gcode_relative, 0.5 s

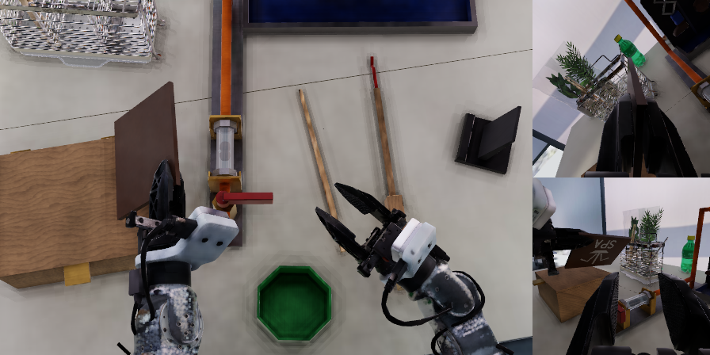R 290 -101 156, 70 67 26, 69 -72 0, 32. L 346 71 182, 99 -13 -2, -11 -70 -71, 6. Camera 72 8 930, 32 -5 -95, -16 -99 0

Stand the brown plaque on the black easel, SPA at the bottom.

T1 G91 G1 X0.0 Y0.0 Z0.0 A0.0 B0.0 C0.0 S32.4
T2 G91 G1 X0.1 Y-0.2 Z-0.7 A0.0 B0.0 C0.0 S0.0
